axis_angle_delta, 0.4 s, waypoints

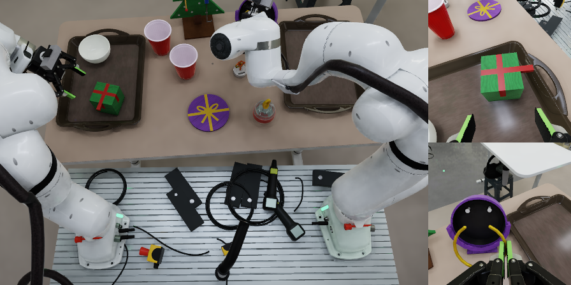R 577 -176 160, 66 -47 -59, -52 -85 9, 6. L 421 453 97, -19 -64 -75, -96 29 0, 88. Camera -223 25 1105, 38 -1 -93, -6 -100 -1

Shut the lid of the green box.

right position: 3.4 -0.9 -1.6; rotation: 0.15 -0.87 0.48 5.9; gripper: 0.0
left position: -0.1 0.0 0.0
